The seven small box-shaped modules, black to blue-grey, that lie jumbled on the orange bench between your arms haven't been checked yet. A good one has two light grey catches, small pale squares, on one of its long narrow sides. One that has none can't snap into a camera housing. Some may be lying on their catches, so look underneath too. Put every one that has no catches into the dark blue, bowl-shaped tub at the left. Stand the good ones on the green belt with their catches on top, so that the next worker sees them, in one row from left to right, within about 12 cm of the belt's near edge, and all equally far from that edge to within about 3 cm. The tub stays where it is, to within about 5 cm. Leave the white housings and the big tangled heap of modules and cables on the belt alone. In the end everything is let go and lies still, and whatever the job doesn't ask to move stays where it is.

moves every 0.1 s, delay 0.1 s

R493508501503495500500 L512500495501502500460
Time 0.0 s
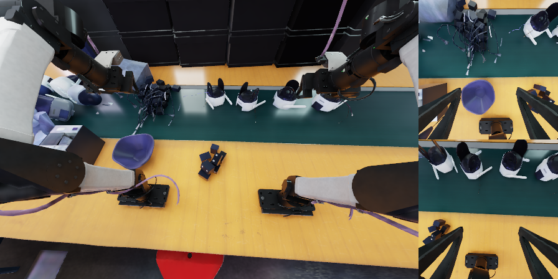C556 R583569346501589546600501497090 L423571356504587549600499494090

R487515502506489500500 L523500490503503500460
R484522502509485501500 L535502485505505500476
R483519504512482501500 L537500483507504499500
R485516508514481501500 L536500485508503499500
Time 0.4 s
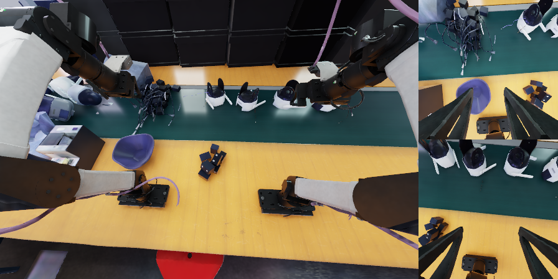C556 R580576345497588548600501504090 L432573352508587549599499487049

R486515510514480502500 L534504487508501499500
R488516510514480503500 L534508489508501499500
R489516509514481503500 L533509490508500499500
R488516508515480503500 L532508491509500498500
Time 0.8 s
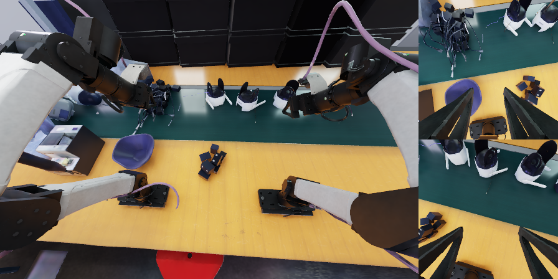C556 R577585345487583554598502521090 L446577345512585552598499478048

R487515507515480504500 L532509492510499498500
R487514507515480504500 L531510493510499497500
R487515507515479504500 L531510494510499497500
R487515507515479505500 L530511495510498496500
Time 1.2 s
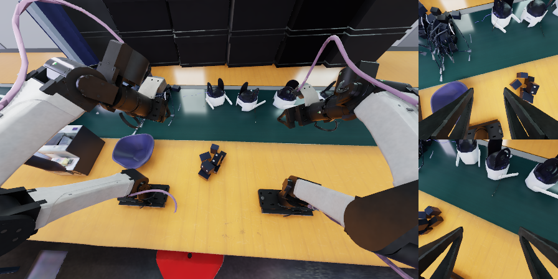C556 R575593345475578558593503536090 L458583339517582555595500470048

R487515506515479505500 L531511495510498496500
R487516505514479506500 L531512495510498495500
R487518505513479507500 L531512496511499495500
R487519504512480507500 L531512496511499494500
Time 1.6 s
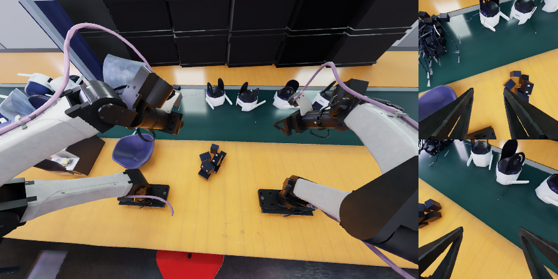C556 R573601346462571559586503551090 L469590334521579558593502464048

R487519503513480508500 L532512496511499494500
R487518502513479508500 L533512497510499493500
R488518502513480509500 L533514497510499494500
R488518501512480509500 L533516497509500494500
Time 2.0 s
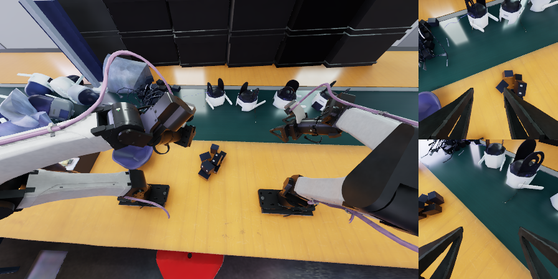C556 R571610347448564556576504565090 L480597329526575561591502458048

R487519500512480510500 L534517496509500493500
R487519499512481510500 L535516496509501493500
R489510498510486508500 L535517496509501492500
R492500498508491506500 L535517496509501492500
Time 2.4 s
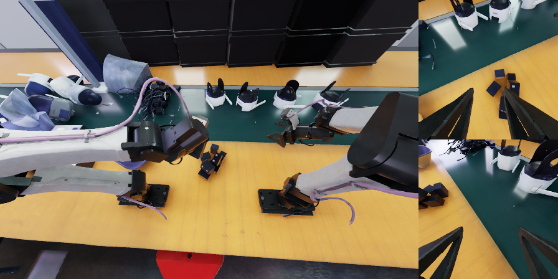C556 R569619347435557550563504578090 L490606325531571563588503453048

R493492498506495505500 L533516497509501492500
R494492498504497505500 L526508499508500492500
R495493497502499506500 L522505501507500492500
R495494497501499506500 L519503501506499492500
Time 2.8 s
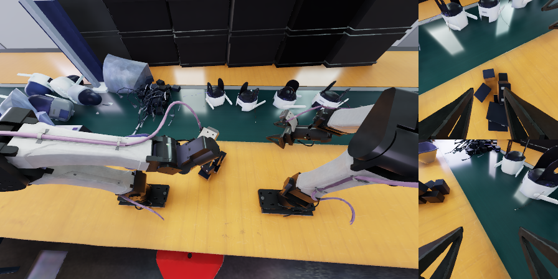C556 R568619347432554550558499581090 L498614322536567565586503449048

R496495497500500505500 L518505500505500494500
R496497497499500504500 L515506500505500496500
R497499498498500503500 L512503501504499496500
R499500498 L510502501504499496500
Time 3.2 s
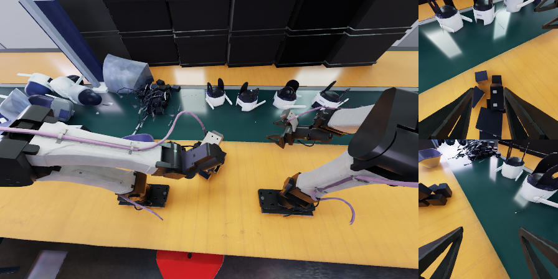C556 R567617347430551550558500582090 L503617321540564566585502447048

L509502501504499497500
L508503501504499497500
L507503501503499498500
L506503501503499498500
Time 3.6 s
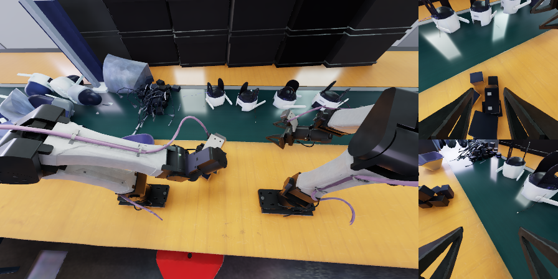C556 R567618346429550549558503582090 L506619320542562567584501446048

L504500502503499498500
L502499502503499499500
L500498503503498499500
L500498503503498499500
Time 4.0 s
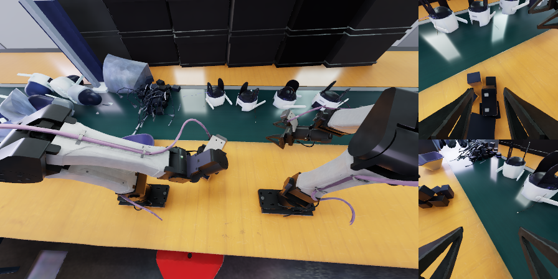C556 R567618346429550549558503582090 L507620320543561567584500446048

L500499503
L499499502
L499500502
hold
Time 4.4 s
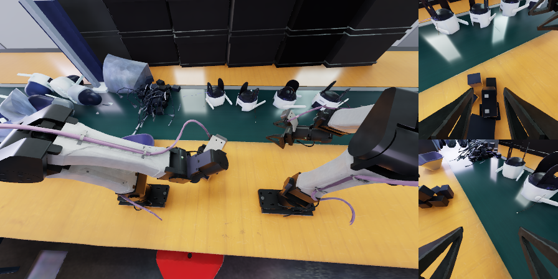C556 R567617347429550549558502582090 L508619320542560568585501447048

hold
hold
hold
hold
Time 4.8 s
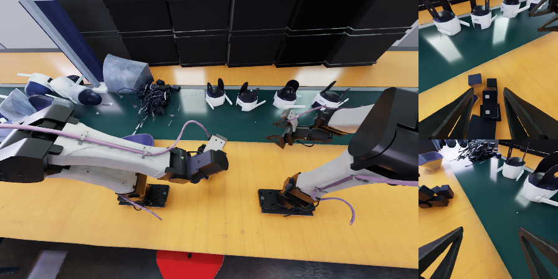C556 R567617347429550549558502582090 L507619321542559569585501447048

L501507499497501501500
L502514499495502502500
L502522498493502503500
L502526497491503504500
L502525497490502503500
L503523497490502502500
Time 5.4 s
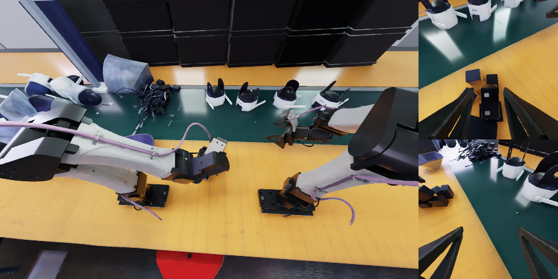C556 R567617347429550549558502582090 L507626320540564566584503446048

L503518497492502501500
L503515497493501501500
L503509497494501500500
L503505498495501500500
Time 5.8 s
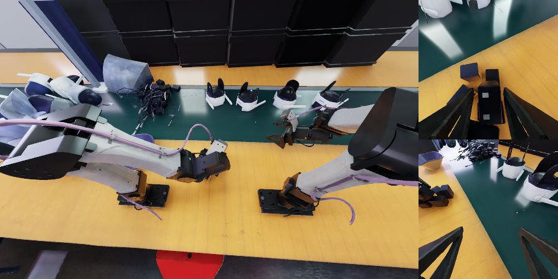C556 R567617347429550549558502582090 L507631320538569562584503446048

L503502499496501499500
L503501499497501499500
L503500499
L503500499
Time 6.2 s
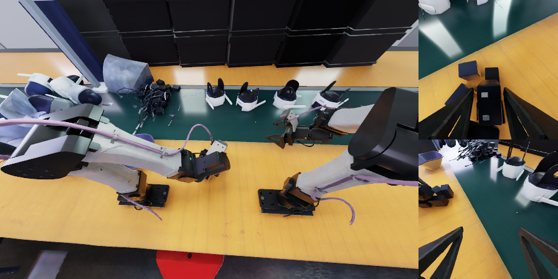C556 R567617347429550549558502582090 L507632320538570561584502446048

L502500500498501499474
L502499500499500499474
L502499500500500500486
L502498500500500500492
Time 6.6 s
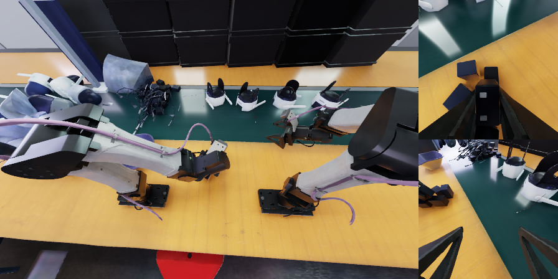C556 R567618347429550549558502582090 L507633320538571559584500445030

L502498500500500500492
L502499500500500500492
L501488500
L500478500
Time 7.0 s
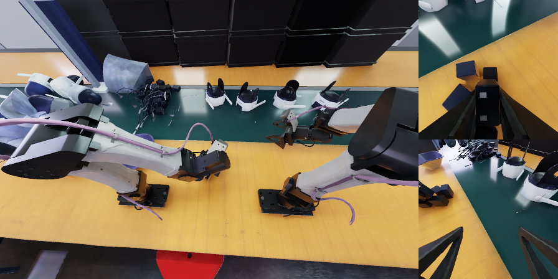C556 R567618347429550549558502582090 L508632319539571559584500445030

L500459500
L499444500
L497457499
L492479499
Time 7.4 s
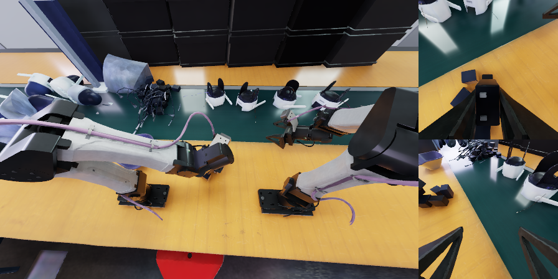C556 R567618347429550549558502582090 L510620320541569560584498445030

L488502498499500505490
L489506498499500505490
L493503499
L494502499
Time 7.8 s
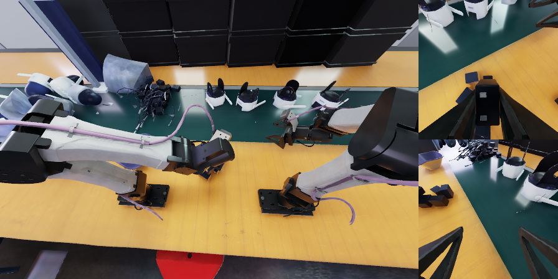C556 R567618347429550549558502582090 L509617320539570559584499445030

L496501500
L497500500
L498500500
hold
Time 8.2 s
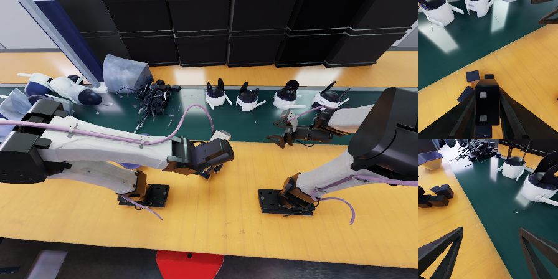C556 R567618347429550549558502582090 L508617319538571559584500445030

hold
hold
hold
R490499495498495496479 L494498510499505501490
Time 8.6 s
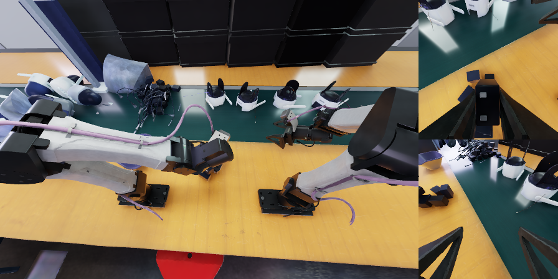C556 R567618347429550549558502582090 L508617319538571559584500445030

R481499490495491492479 L487497520498510502490
R473498485493486489488 L481496530497516503490
R468497481491484487500 L484496531496522503490
R476498483492488488500 L493498520497523503490
